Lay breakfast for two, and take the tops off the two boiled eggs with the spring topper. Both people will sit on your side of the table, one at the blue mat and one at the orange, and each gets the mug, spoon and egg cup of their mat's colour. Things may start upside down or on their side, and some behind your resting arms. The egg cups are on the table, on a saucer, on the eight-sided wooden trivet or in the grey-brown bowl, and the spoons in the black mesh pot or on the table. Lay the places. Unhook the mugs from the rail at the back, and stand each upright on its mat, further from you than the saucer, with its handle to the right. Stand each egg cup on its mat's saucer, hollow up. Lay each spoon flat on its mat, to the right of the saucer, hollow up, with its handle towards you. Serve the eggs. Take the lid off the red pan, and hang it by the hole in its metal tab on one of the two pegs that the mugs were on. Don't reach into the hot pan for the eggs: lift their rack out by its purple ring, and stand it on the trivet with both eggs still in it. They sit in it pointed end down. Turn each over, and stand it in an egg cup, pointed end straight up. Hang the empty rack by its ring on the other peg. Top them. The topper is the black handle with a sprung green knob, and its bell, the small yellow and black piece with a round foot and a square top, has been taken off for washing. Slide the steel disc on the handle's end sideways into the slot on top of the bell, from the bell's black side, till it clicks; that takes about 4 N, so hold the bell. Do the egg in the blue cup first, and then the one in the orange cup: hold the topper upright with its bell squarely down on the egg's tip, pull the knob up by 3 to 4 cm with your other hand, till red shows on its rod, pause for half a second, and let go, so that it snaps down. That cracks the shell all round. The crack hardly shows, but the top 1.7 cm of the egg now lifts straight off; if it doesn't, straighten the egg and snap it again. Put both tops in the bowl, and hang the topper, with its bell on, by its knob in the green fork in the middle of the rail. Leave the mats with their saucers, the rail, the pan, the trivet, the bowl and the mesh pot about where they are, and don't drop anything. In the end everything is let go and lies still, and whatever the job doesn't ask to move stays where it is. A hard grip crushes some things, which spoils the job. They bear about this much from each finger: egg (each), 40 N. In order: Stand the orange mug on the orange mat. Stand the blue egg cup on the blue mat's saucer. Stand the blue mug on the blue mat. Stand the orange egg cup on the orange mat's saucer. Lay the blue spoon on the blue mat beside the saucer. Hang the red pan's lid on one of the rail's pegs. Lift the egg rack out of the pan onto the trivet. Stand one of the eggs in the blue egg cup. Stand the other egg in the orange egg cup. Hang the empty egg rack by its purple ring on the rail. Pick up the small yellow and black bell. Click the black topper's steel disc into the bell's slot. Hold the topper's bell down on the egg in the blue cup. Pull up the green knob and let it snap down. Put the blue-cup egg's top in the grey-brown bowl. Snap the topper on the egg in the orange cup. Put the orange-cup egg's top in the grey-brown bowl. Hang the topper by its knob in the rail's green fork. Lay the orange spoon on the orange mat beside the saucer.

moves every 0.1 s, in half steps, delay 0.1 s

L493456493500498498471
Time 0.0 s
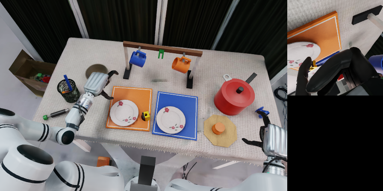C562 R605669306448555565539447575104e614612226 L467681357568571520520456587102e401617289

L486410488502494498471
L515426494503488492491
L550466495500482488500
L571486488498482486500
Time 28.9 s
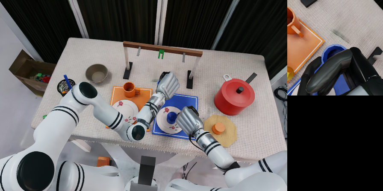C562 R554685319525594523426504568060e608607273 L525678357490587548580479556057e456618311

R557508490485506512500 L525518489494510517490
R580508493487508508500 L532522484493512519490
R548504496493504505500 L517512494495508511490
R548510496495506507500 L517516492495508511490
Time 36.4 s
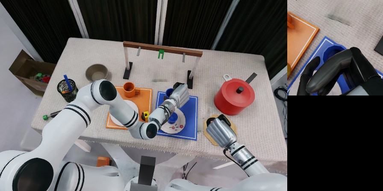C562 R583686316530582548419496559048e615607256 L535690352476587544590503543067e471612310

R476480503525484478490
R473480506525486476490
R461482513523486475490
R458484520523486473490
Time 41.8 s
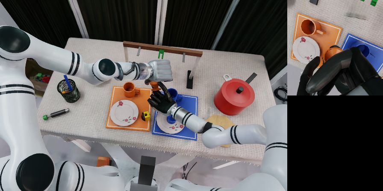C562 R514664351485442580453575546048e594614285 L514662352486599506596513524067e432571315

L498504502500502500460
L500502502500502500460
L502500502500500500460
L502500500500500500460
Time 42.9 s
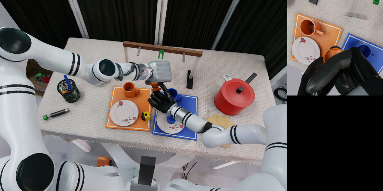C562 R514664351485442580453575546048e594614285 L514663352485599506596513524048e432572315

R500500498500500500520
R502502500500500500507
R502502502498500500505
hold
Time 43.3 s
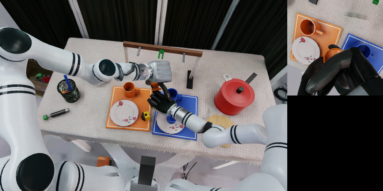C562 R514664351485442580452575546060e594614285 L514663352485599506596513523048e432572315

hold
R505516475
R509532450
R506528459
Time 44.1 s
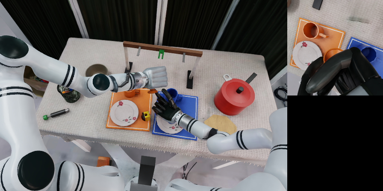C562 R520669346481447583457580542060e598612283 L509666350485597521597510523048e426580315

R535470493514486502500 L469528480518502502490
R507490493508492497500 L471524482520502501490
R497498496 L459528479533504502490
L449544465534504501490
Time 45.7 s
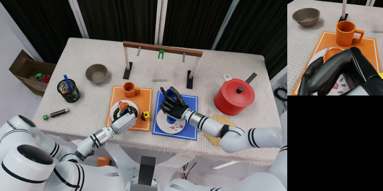C562 R526665345477442578454577543060e601608281 L480691333487553584599500515048e410629288

L497514496
L497514496502500502490
L497514496
L497514496
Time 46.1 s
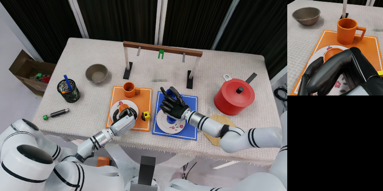C562 R526665345477442578454577543060e601608281 L479694333487551585599501515048e411631286

L498510498502500500490
L498504498502500500524
L500502498502500500524
L500500500500500500520
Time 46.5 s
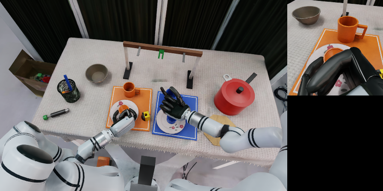C562 R526665345477442578454577543061e601608281 L479695332487550586599501515053e412633285

L500500500500500500506
L498500500
hold
hold
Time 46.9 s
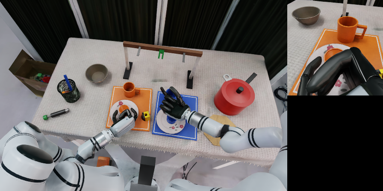C562 R526665345477442578454577543061e601608281 L479695332487550586599500515060e412633285

hold
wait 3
R498498502492504515464
R497496505484508528464
R494496501484508530485
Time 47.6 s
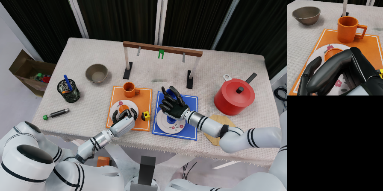C562 R526664346483445581449576541037e601609281 L479695332487550586599500515060e412633285

R496498503484508530500
R496498503482508531500
R496496501482508533500
R496496501482508533500
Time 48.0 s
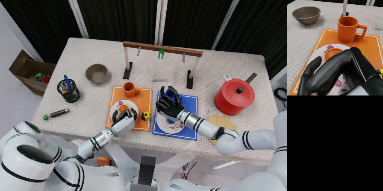C562 R525664347500454589434567535027e599612281 L479695332487550586599500515060e412633285

R496496503484508530500
R497494505484508530500
R497492505484508532500
R497492505484508532500
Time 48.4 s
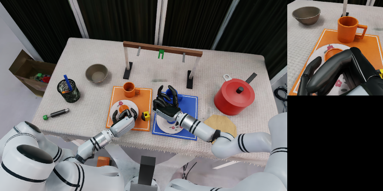C562 R524663347514469594422555530027e598616280 L479695332487550586599500515060e412633285

R497494505482510533500
R499494504484510530500 L502486473
R499494504486508528500 L505472447498498498500
R499496504489506522500 L507472449
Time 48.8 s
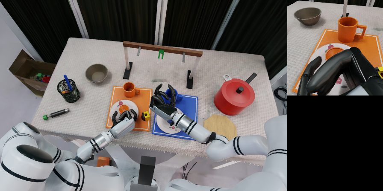C562 R524662348525485596413540529027e596619280 L479693329487550586599501515060e411632283

R499494504487508524500 L496468456493490493467
R499494504484510530500 L486462455488482487467
R499492504482510533500 L475474481482476484487
R499494504482510533500 L465488511479472483500
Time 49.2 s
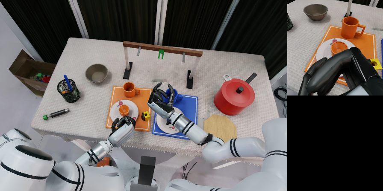C562 R523661349532501595408527530027e595622279 L478687320483556581597495523030e407632278

R499494506482510533500 L460494530481470482500
R499494506482510533500 L462494531482470484500
R499494506482510533500 L462496533480470485500
R499494504480510533500 L464496533479472483500
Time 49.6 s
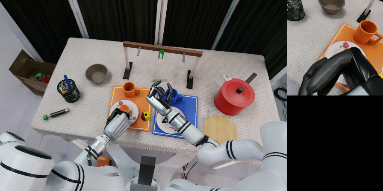C562 R522661349535521591406509534027e594624277 L471685325475569568589489544030e404630276

R499494504480510533500 L462496533481472482500
R501494506482510533500 L462496533482470484500
R501496506482510533500 L462498531480470485500
R501494506482510533500 L464496531479472483500
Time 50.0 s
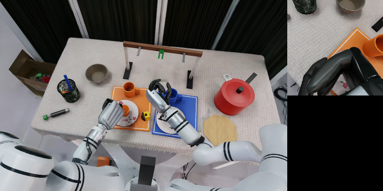C562 R522660350533542585408492539027e594626276 L463685331472581551576486563030e402628276

R499494506480510533500 L464496533479472483500
R501494506480510533500 L464496533481472482500
R501496504480510533500 L466496533481472482500
R501496504478508533500 L464496533481472482500
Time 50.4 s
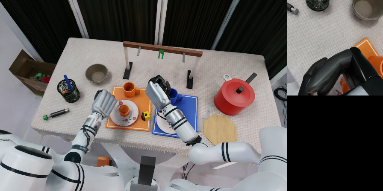C562 R521658351526560576415477547027e593628275 L455684337474591533560488579030e400625277

R501496504478508533500 L466492533481472482500
R503494506480508531500 L464492533479472483500
R501496504480508531500 L464490531479472483500
R501496504478508531500 L460488532481472482500
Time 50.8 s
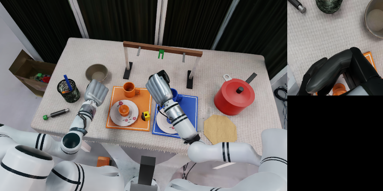C562 R521657352513575565424466555027e594629274 L448684344481597515540494591030e398620280

R501498504478508531500 L460484532481472482500
R501496504478508531500 L458480532481472482500
R501496504478510531500 L458478530481472482500
R501496504478510531500 L456478530481472482500
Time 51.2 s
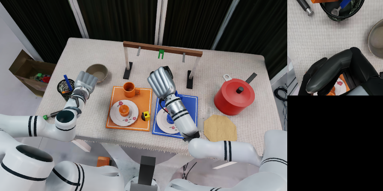C562 R520656352498585552435459564027e594629273 L439681350493600498520503598030e396610285

R501498504478508531500 L454478533481472482500
R501496504478508533500 L456476532481472482500
R503496504480508531500 L456476530483472482500
R503496504480508531500 L456476532483472482500
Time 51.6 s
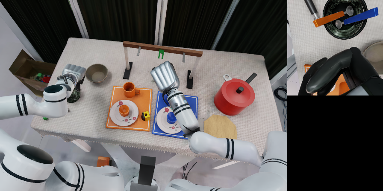C562 R519655353480590539449456574027e594629272 L429677356507599484501516599030e394598288

R503498504478508531500 L456478530481472482500
R503496504478508531500 L460476532481472482500
R501496504478508531500 L460476532481472482500
R501496504480508531500 L460476532483470480500
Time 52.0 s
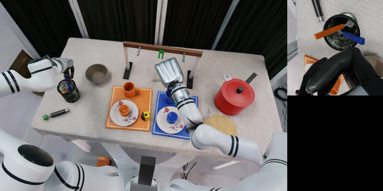C562 R519654353461588527463458583027e595629272 L419673361522594474484530594030e395588291

R501496504480508531500 L460476532483470480500
R503496504478508531500e509488505 L462478531483470480500
R503496504478508531500e511484505 L466482533483470478500
R501496504482506529500 L469490526483472480500
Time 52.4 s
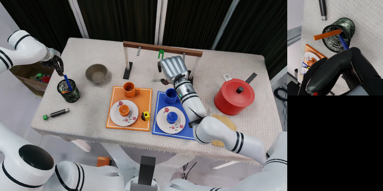C562 R519653354442580517477464591027e596628272 L409669367539586468469545584030e398584296

R500498502488504518500 L488496518490480485500
R502500502491504511500 L503512508495488491500
R502500502491504511500 L506522503495494495500
R502498502493504509500 L504524501495496495500
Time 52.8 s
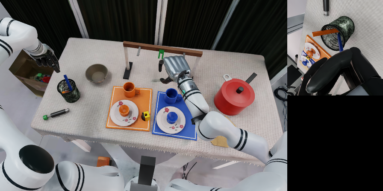C562 R519653354433573512483470594027e597627272 L405670370551580469463553576030e403587301

R502500502495502507500 L505520503497496496500
R502500502495502507500 L504516501497496496500
R503500504495502507500 L505514503497498496500
R505500503495502507500 L502514502497496496500
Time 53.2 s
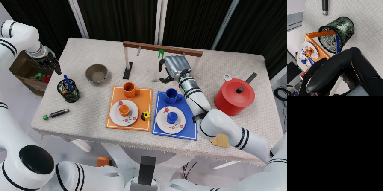C562 R518652354429570510486473595027e597626272 L405673370553578468462556574030e405590303

R502500502497502506500 L505514503
R504500501497502505500 L504512501498498498500
L506506503
L506502501
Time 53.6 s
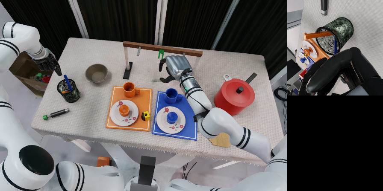C562 R519652354427568509488474596027e598626271 L405676371555577468461557572030e406592304

L504500501
hold
hold
L504500501
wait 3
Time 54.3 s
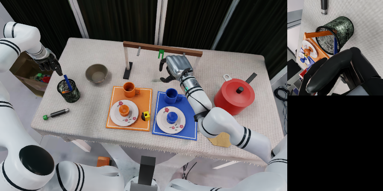C562 R519652355427567509488475596027e598626271 L405676371555577468461558572030e407592304

hold
L511516494
L523530489
L520534485
L513526488
L505514495500502500469
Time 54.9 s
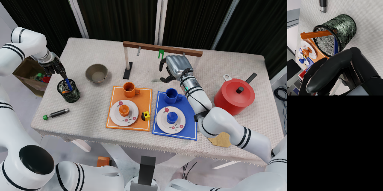C562 R519652355427567509488475596027e598626271 L410681369556577468461558572030e406594303

L502506498500502500469
hold
hold
hold
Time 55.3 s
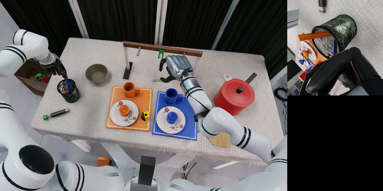C562 R519652355427567509488475596027e598626271 L410682369556577468462558572007e406594303

L494478503
L493456507
L494440515
L498436518
L501432522
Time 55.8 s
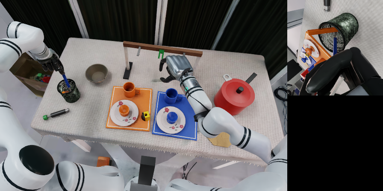C562 R519652355427567509488475596027e598626271 L409674370555577468462558572007e406590304

L503430524
L505430524
L505430522
L504458514
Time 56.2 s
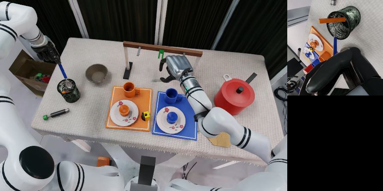C562 R519652355427567509488475596027e598626271 L410660375555577467462558572007e410585307

L503486506
hold
hold
hold
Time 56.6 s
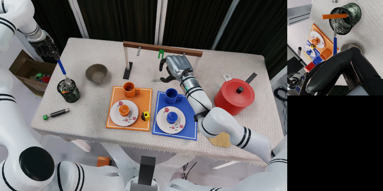C562 R519652355427567509488475596027e598626271 L410657376556577468462558572007e412583308

L531500492501490496497
L559500486501480490497
L564500481501482490497
L560500484501480492497
L564500481501480492497
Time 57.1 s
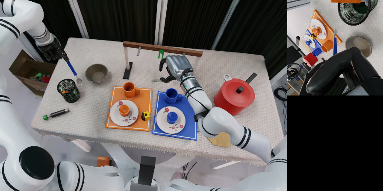C562 R519652355427567509488475596027e598626271 L422657374565573478456560567007e410582306

L564498481501480492497
L562500481501480492497
L562500483503478490497
L564498483503480490497
